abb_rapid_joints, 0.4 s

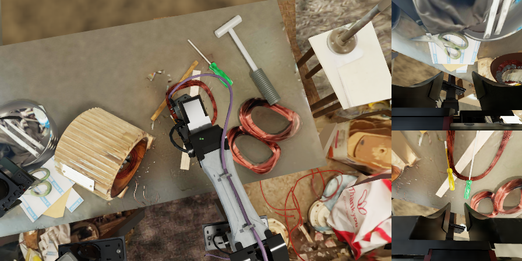R joints 14 92 69 -52 -3 -10, 297 -154 110, 24 11 -96, 41 -91 0, 36. L joints 32 85 65 -59 0 -8, 225 363 119, 17 10 -98, 64 -77 3, 77. Camera 219 -134 923, 14 -1 -99, -14 -99 0
T_ROB_R: MoveAbsJ [14.0,91.6,68.8,-51.8,-2.9,-9.9], vmax, fine, tool0;
T_ROB_R: g_MoveTo 36.0;
T_ROB_L: MoveAbsJ [32.1,85.3,64.9,-58.5,0.5,-8.1], vmax, fine, tool0;
T_ROB_L: g_MoveTo 76.8;

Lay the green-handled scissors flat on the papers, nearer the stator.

T_ROB_R: MoveAbsJ [16.5,95.5,67.4,-47.5,-3.1,-11.4], vmax, fine, tool0;
T_ROB_R: g_MoveTo 34.9;
T_ROB_L: MoveAbsJ [33.2,88.7,61.7,-54.0,-1.4,-13.6], vmax, fine, tool0;
T_ROB_L: g_MoveTo 76.9;
